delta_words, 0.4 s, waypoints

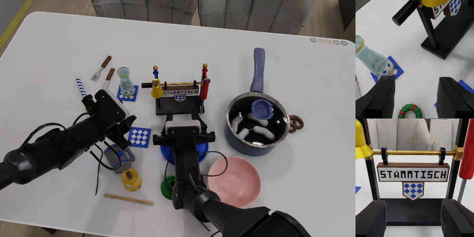R 12 608 354, -6 16 99, 100 0 6, 49. L -141 590 356, 40 57 72, 65 38 -66, 37. Camera 698, 0 87 50, 100 0 0

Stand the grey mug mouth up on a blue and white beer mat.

R down 2 tipaway 0 L left 10 down 8 near 19 tipnear 16 ccw 16 tipright 5 open 8
